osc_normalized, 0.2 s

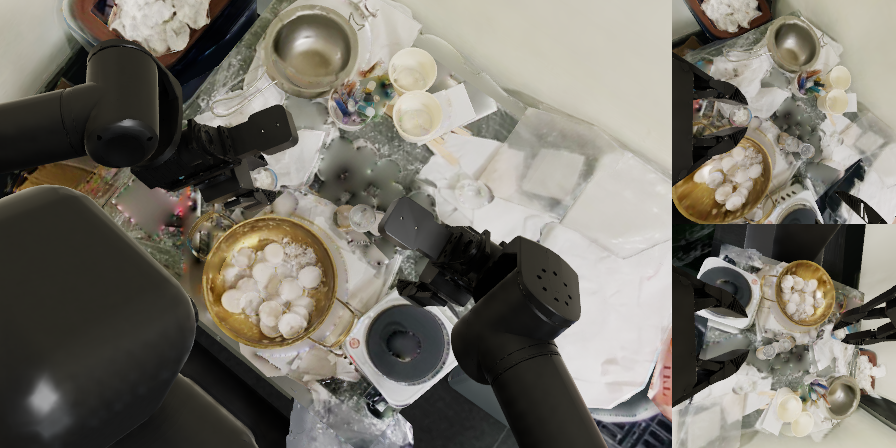R 366 -121 116, -7 35 -93, 98 18 0, 56. L 324 119 89, 30 -20 -93, -56 -83 0, 38. Camera 133 -174 1351, 16 14 -98, 64 -77 0

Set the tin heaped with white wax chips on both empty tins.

[-0.008, -0.086, 0.018, 0.000, 0.000, 0.000, -0.20, 0.054, -0.135, -0.004, -0.006, 0.002, -0.020, 0.30]
